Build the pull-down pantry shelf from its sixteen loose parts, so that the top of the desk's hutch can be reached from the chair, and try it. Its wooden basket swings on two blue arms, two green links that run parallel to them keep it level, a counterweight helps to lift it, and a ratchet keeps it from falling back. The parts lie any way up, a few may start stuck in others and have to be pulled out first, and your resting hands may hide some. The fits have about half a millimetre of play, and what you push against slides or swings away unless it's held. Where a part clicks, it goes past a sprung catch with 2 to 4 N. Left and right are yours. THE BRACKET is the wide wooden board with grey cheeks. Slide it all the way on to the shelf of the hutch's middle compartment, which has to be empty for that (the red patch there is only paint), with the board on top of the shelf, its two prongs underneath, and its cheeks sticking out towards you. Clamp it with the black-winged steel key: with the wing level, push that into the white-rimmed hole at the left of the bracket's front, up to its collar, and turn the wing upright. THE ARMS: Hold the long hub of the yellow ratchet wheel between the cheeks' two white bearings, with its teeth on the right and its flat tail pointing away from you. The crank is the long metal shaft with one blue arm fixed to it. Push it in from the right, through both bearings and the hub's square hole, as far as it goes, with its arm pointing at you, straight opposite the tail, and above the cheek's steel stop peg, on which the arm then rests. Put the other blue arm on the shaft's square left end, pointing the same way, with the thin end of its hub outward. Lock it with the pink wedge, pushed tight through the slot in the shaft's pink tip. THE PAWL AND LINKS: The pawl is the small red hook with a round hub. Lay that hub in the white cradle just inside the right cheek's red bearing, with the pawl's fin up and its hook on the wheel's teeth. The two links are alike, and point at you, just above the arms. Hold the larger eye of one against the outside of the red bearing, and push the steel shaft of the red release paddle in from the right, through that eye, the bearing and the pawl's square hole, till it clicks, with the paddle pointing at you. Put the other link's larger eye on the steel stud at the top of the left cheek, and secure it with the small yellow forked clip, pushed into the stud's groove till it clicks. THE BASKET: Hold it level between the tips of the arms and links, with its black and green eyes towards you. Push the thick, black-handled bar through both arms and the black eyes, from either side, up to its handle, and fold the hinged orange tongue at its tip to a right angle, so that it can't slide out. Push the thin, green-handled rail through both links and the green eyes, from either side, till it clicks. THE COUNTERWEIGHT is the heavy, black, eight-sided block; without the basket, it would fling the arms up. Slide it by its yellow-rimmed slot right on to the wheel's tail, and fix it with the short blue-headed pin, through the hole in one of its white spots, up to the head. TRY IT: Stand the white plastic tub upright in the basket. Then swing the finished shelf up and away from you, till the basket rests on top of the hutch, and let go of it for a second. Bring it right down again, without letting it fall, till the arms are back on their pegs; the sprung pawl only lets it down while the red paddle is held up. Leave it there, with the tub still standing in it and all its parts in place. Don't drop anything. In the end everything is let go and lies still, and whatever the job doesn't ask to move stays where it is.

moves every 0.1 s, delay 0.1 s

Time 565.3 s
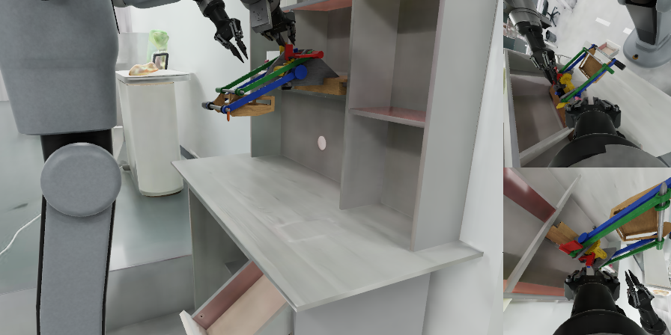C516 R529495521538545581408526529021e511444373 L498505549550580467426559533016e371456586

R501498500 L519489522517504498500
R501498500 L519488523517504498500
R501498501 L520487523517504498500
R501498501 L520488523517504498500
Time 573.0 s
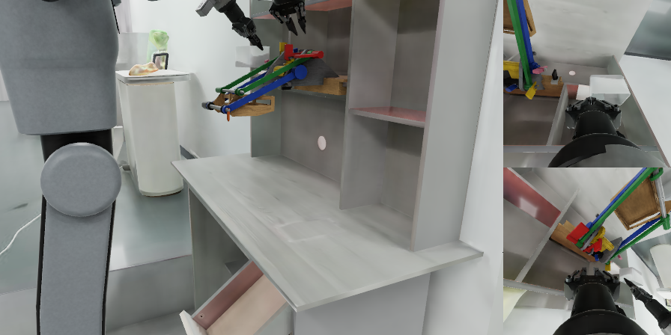C516 R536488524542559569410517540021e510431384 L509496583559572536448501585003e379449586

L492489478
R499502500 L492487471499501499498
R499502500 L492484464500503499498
R499502500 L496488479
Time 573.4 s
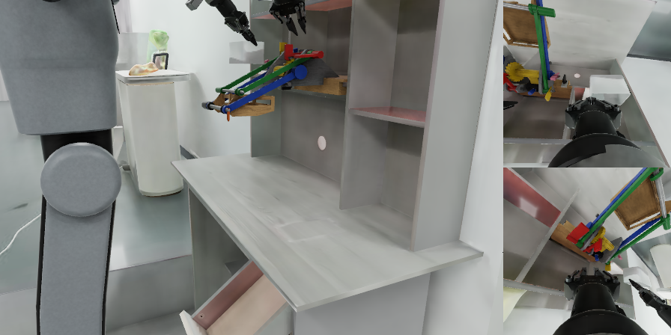C516 R536488524542559569410517540021e509428384 L505492573560572534449502586003e378448586

Re496492501 L497489477500502499498
Re496490501 L495488471
L495484464500503498498
L497489477
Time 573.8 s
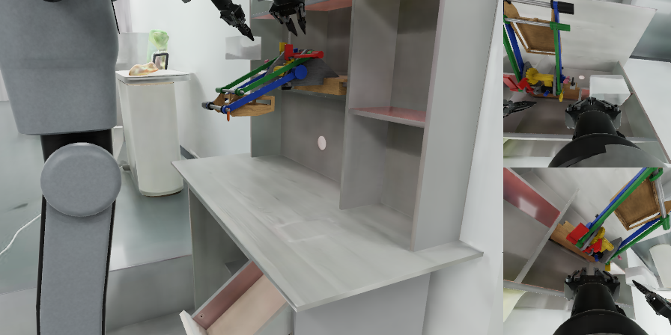C516 R536488524542559569410517540021e508426385 L503489564560573533450502587003e381445585

L498489478
L497488470500501499498
L497485463500503499498
Re497494501 L498490478e504480494
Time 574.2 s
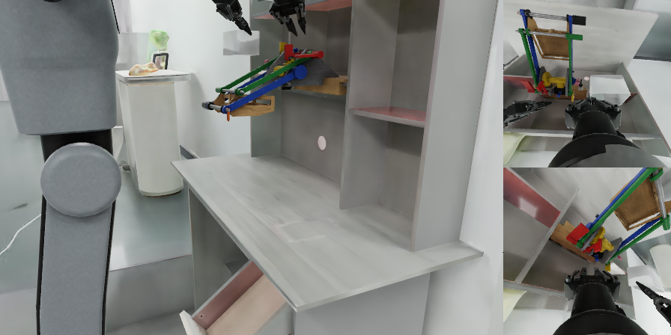C516 R536488524542559569410517540021e508426385 L501486552561573531452503588003e385440584

Re497493501 L500490478e505477492
L498491470500501499498
L499490463500503499498
L499493478
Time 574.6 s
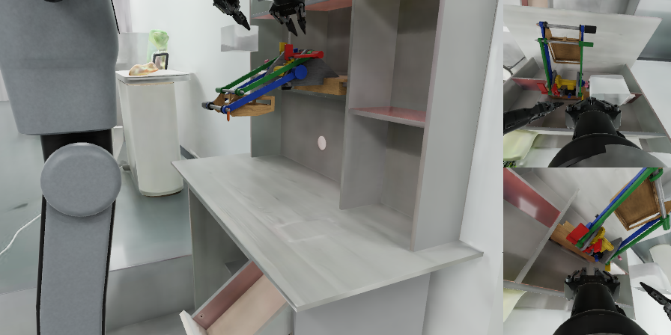C516 R536488524542559569410517540021e507425385 L500483539562573529454504589003e390430580

L500494478e505475488
L499496469499501499498e509467483
L500494463500503499498
L500497478
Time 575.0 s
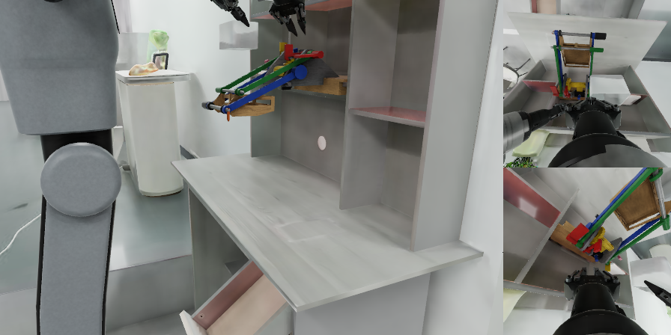C516 R536488524542559569410517540021e507424385 L500482529562573528455505589003e395422576

L501498477
Re497494501 L500500469500501499498e511470477
Re497494501 L500500462500503499498e512465472
L500498479
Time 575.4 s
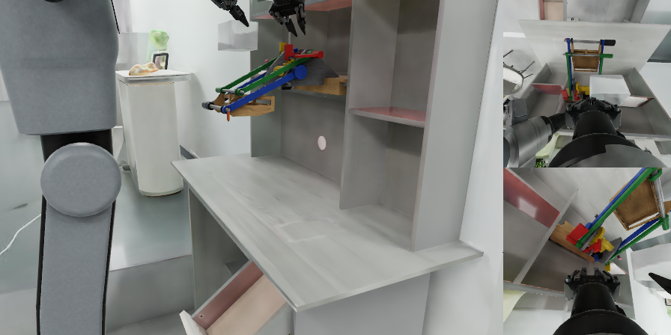C516 R536488524542559569410517540021e507424385 L500483517563573526457505590003e401413569

L501503479
L501507470499501499498e516478475
L502509465e518476470
L507516476500502499498
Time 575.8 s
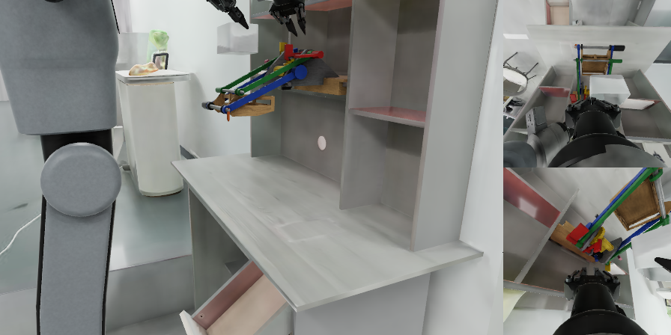C516 R536488524542559569410517540021e506423385 L500486505563573525458506591003e409404559

L512525482
L508524490500501500498
L508521496
L509520501e511502496
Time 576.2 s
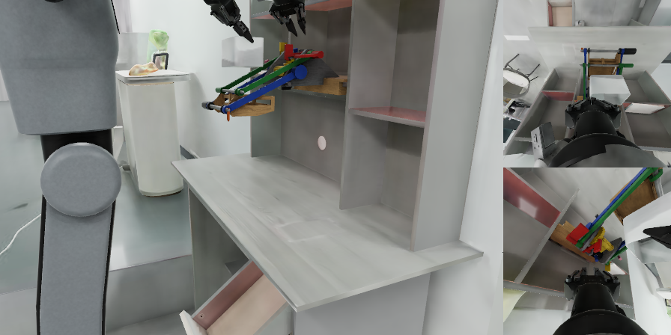C516 R536488524542559569410517540021e506423385 L504494500564573524460506591003e417402553

L507520502500501500498e510503497
L507515501
L504509500
L502507499
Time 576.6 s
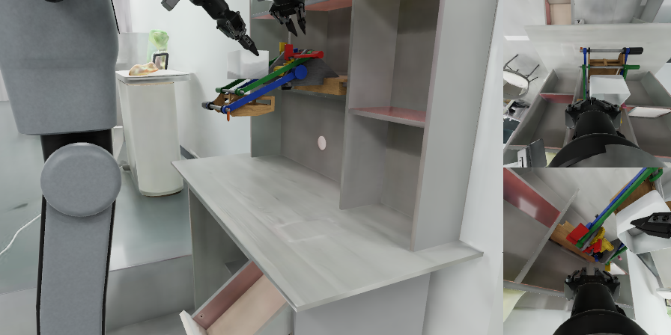C516 R536488524542559569410517540021e506423385 L507502501564573523460506592003e421404552

L502506499
L501508499
L501506498
L501506498
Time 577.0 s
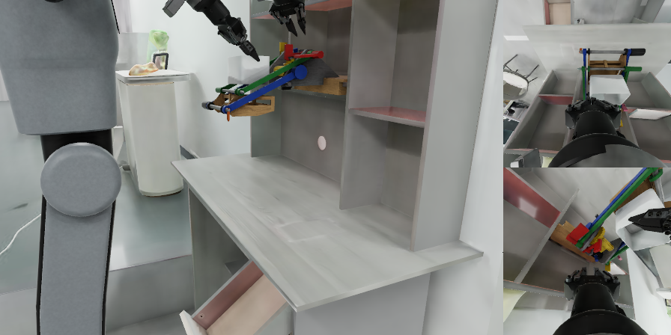C516 R536488524542559569410517540021e506423385 L507505501564573523460506592003e424404552

Re498495501 L501505498
Re497495501 L501505498
L501504498
L500502499e501504504
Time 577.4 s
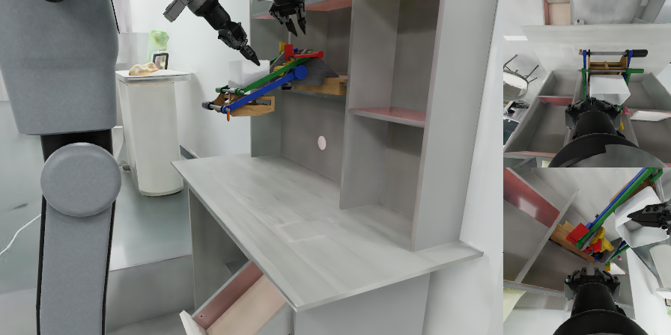C516 R536488524542559569410517540021e506422386 L507508501564573523460506592003e426405551

Le499504505
L500498498
L501498498
L501498499
